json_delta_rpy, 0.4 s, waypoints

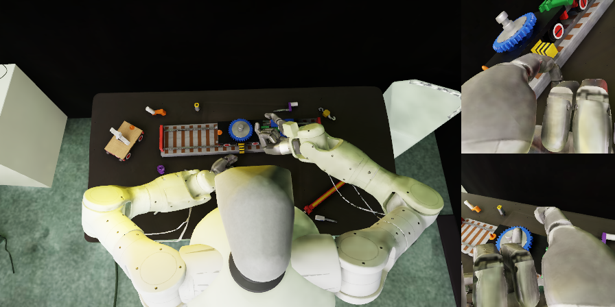R 490 -73 196, 88 46 -11, 44 -70 57, 33, tips -33 -75 200, -29 -113 199, -15 -76 99, 4 -80 92, 22 -87 79. L 412 23 56, 66 -75 1, -15 -14 -98, 0, tips -27 100 186, -27 104 185, -12 79 97, 5 80 91, 24 86 80. Camera 3 52 1301, 32 -1 -95, -7 -100 -1

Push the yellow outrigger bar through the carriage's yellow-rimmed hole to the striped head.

{"right": {"position": {"x": -0.1, "y": 0.1, "z": -0.1}, "rotation": {"roll": -0.1, "pitch": 0.0, "yaw": 0.1}, "grip": 0.36, "thumb": {"thumb_x": 0.2, "thumb_y": -0.7, "thumb_z": -0.2}, "index": {"index_x": 0.1, "index_y": 0.3, "index_z": -0.1}}, "left": {"position": {"x": 1.6, "y": -8.5, "z": -1.3}, "rotation": {"roll": 0.1, "pitch": 0.0, "yaw": 0.1}, "index": {"index_x": -0.2, "index_y": 0.6, "index_z": 0.4}, "middle": {"middle_x": 0.0, "middle_y": 0.0, "middle_z": 0.1}}}
